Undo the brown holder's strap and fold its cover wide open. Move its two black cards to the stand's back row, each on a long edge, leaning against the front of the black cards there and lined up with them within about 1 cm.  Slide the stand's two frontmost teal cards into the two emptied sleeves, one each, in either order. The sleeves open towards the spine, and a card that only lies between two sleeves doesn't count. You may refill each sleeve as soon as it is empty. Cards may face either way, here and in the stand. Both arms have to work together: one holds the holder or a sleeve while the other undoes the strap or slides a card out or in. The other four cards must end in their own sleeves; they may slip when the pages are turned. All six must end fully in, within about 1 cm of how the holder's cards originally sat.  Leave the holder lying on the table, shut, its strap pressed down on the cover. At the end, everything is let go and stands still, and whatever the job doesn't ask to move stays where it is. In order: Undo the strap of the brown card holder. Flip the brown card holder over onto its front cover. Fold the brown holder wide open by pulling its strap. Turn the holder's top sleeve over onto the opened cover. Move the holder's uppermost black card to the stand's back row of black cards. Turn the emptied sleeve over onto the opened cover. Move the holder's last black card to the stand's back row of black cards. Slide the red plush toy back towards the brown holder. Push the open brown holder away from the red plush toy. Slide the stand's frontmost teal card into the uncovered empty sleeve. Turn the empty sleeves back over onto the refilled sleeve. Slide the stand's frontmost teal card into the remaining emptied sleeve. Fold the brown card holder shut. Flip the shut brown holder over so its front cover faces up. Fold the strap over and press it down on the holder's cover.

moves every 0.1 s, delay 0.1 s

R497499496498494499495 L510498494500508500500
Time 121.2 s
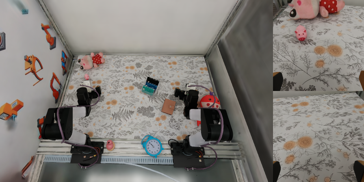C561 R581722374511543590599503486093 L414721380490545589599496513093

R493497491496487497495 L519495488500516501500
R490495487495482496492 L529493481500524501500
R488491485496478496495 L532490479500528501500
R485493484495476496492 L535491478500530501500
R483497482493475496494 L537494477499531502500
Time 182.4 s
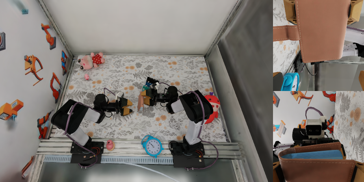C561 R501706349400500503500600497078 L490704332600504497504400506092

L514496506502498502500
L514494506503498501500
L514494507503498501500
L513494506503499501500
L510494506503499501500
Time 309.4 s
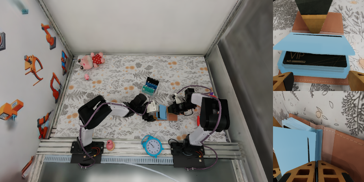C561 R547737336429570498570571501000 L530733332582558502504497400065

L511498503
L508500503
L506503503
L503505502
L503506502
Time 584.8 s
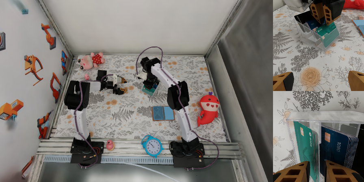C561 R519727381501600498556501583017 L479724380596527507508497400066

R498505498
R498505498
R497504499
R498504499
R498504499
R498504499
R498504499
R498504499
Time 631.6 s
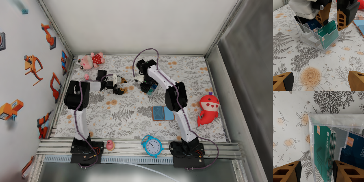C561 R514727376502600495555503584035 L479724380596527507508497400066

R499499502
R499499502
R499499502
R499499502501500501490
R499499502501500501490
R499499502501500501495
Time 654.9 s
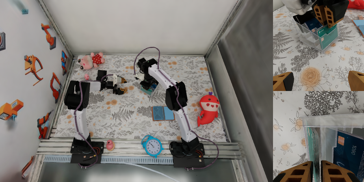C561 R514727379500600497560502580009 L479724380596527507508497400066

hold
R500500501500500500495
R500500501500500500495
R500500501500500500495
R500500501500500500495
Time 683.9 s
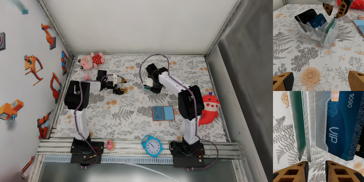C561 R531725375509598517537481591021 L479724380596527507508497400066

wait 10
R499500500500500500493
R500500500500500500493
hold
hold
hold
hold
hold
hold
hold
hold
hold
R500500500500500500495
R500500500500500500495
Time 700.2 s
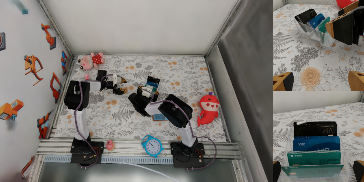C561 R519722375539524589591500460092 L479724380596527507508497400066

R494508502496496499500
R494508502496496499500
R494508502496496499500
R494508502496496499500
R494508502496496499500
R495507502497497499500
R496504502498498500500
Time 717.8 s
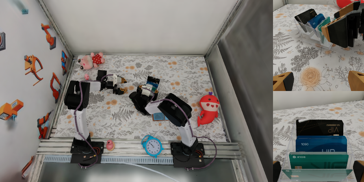C561 R519725378537527589593499462092 L479724380596527507508497400066

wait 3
R500500500500500500495
R500500500500500500495
R500500500500500500492
R500500500500500500492
R500500500500500500492
R500500500500500500492
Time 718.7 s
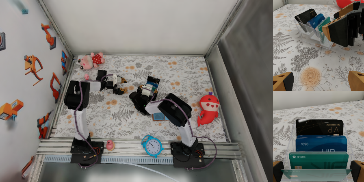C561 R519725378537527589593499462084 L479724380596527507508497400066

R500500500500500500495
R500500500500500500495
R500500500500500500506
hold
hold
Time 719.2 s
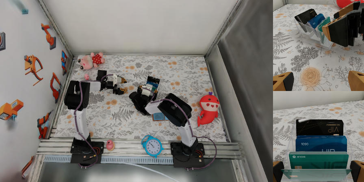C561 R519725378537527589593499462084 L479724380596527507508497400066

hold
R501499499
R501498499
R502497499
R502496499
R502494499
R502491499
R503489499
R503487499
R503482498
R503478498
R503474499
R502471500
R501467500
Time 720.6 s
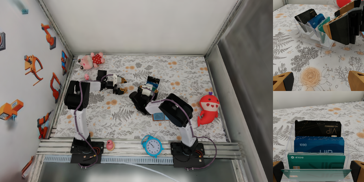C561 R519723377537528589593496462084 L479724380596527507508497400066

R501464500
R500461501
R499459501502500502500
R498465502502500503500
R497470503503500503500
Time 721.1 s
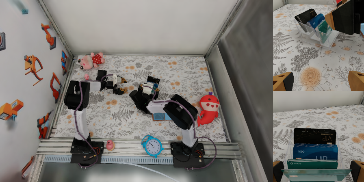C561 R520717376537528588593495462084 L479724380596527507508497400066

R497475503503500503500
R496477503503500503500
R497477503503500504500
R496476503503500504500
R496476504503500504500
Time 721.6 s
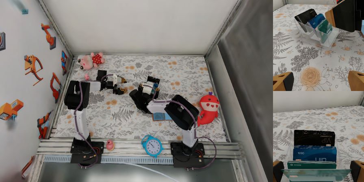C561 R521716376538529588593493463084 L479724380596527507508497400066

R496476504504500504500
R496476504504500504500
R496476503504500505500
R496476503504500505500
R496476503504500505500
R497476504504500505500
R500500500500500500500
R500500500
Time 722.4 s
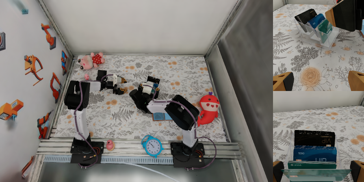C561 R520716376537529588593494463084 L479724380596527507508497400066

hold
hold
hold
hold
R500500500
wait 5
R498489502502500502500
R496477503504500504500
R496478503504500504500
R496479503504500504500
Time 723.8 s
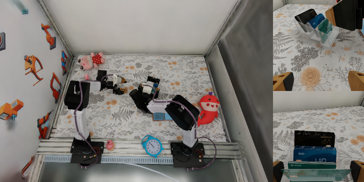C561 R520715376537529588593494463084 L479724380596527507508497400066

R498480502504500504500
R498481502504500504500
R498481502504500504500
R498481502504500504500
R498481502504500504500
R498481502504500504500
R498481502504500504500
R498481502504500504500
R498481502504500505500
R498484502503501504500
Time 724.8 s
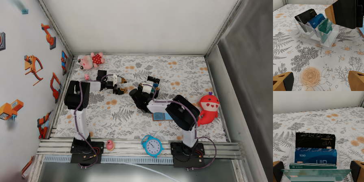C561 R520713376537528589593494463084 L479724380596527507508497400066

R498488502503501503500
R499489502502500503500
R500491501502501503500
R500491501502500503500
R499491501502500503500
R499491501502500503500
R499491501502500503500
R499491501502500503500
R499491501502500503500
R499492500502500503500
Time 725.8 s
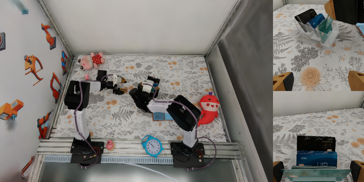C561 R520712377537528589593495463084 L479724380596527507508497400066

R499494500
R499497500
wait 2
R503495497 L496496495
R507490493 L492492490
R510487490 L489489485
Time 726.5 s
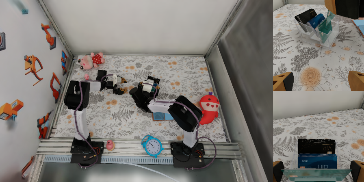C561 R520709377536527589593499463084 L479724380596527507508497400066

R514489487 L486484482
R518502484493504503500 L490484482501501500500
R521513482488508508500 L494487481501501501500
R522518481484511512500 L498491479500502502500
R521517481482512516500 L498493479499502503500
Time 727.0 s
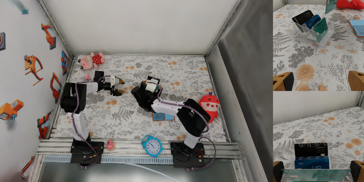C561 R524705372537534586591506459084 L475721375596528507508498400066

R524516480481513517500 L499493481499501504500
R528518479480514517500 L499495481499501504500
R528518477480515517500 L499497480499500505500
R526518476480514517500 L498498481500500506500
R524516476480514517500 L499498481500500506500
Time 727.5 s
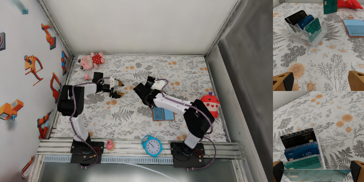C561 R530708367537559572580520443084 L474719369595532507508497400066

R524515477480514518500 L500497481500500506500
R522513477481514518500 L500498480500501506500
R521513477481513518500 L500498480499501506500
R519513476480513518500 L500498481499501506500
R518513476480513518500 L500499480499501506500
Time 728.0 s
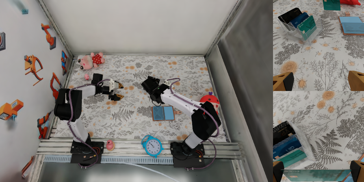C561 R538711361530579553563525426084 L474717364593536507508498400066

R517512476480513518500 L500499479499500506500
R516512475480512519500 L500499479499500506500
R516511475480512519500 L500499479499500506500
R515511474480511519500 L500499481499501506500
R514513473479511519500 L499500481499501506500
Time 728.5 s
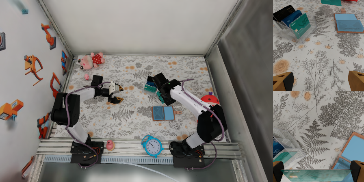C561 R545712356515593534542525413084 L474716358591541506508498400066

R513514472478511520500 L499500480499501506500
R514515470478511520500 L499500479499500506500
R513514469478510520500 L499500478499500506500
R512514467477510521500 L499500479499500506500
R511515466477509521500 L499500480498500506500
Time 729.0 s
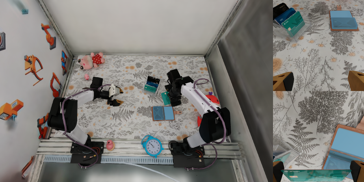C561 R552714351494598517520518404084 L474715352589545506507500400066

R510515465477508521500 L499501480498500506500
R508515464477508522500 L498501480497500506500
R502517467481504517500 L512506480497500505500
R497519470485500511500 L526510482497500504500
R494519473488497507500 L530511485498499503500
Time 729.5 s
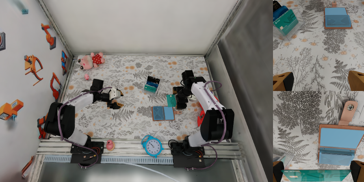C561 R558717345476597505505507400084 L477716344587550502504497400066

R495519476490497505500 L533508493501497501500
R496519479491498504500 L535506500503495500500
R498518482493498503500 L532504502503495500500
R498517485494499503500 L535506502503495500500
R499517486495499503500 L536510503502494500500
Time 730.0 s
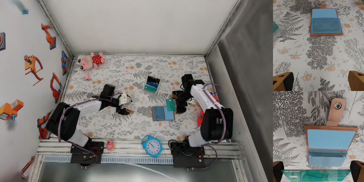C561 R557721341474596500506501400084 L491719338586551500502497400066

R499516486496499503500 L532512502501494501500
R500516486496499502500 L534512501501494500500
R500515486496499502500 L533509503502494500500
R500514487496499502500 L533509503502494499500
R500512488496499502500 L523504506503494499500
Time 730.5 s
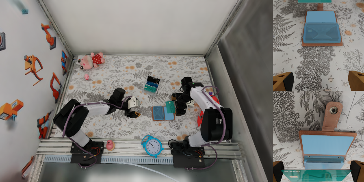C561 R557725339473596499507501400084 L504725333585553499502495400066

R500511488496499502500 L520499510504494498500
R500511488496499502500 L520497511504495498500
R500511487496499502500 L521499509504496498500
R500510487496499502500 L521497509504496498500
R500509488496499502500 L518494511505496497500
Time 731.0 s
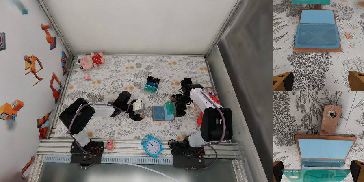C561 R557727338473596499507501400084 L510728331584554500503494400066

R499508488496499502500 L517493512505496497500
R499509488496499502500 L517493511505496497500
R500509487495499502500 L517494510504496497500
R500509487495499502500 L517494510504497497500
R500508488495499502500 L514493511504497497500
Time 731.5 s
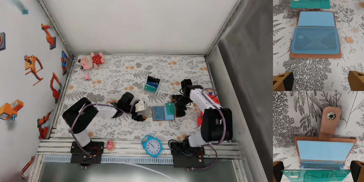C561 R558728338473596500507502400084 L513729331584554500504494400066

R499508488495499502500 L511492512504497497500
R499507488495499502500 L509492511504497497500
R499507488495499502500 L509492511505497497500
R499507487495499502500 L509493511505497497500
R499507487495499502500 L509493511504497497500
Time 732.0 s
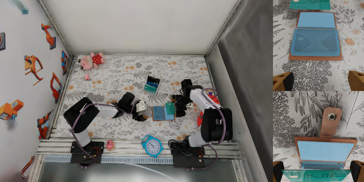C561 R558728338473596500507502400084 L514729331584554501504495400066

R499507487495499502500 L509493510504497497500
R499507488495499502500 L508493510504497497500
R499506488495499502500 L508493510504497497500
R499505489495500502500 L508493510504497497500
R499504491496500502500 L508493510504497498500
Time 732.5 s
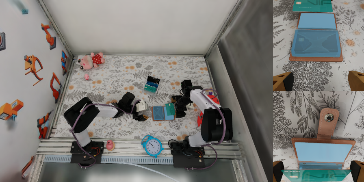C561 R558729337473596499507501400084 L514728331585553501505495400066

R499504491496500502500 L507494510504497498500
R499504491496500502500 L507494509504498498500
R499504491496500502500 L508494509504498498500
R499504491496500502500 L508494509504498498500
R499504492496499502500 L507494509504498498500
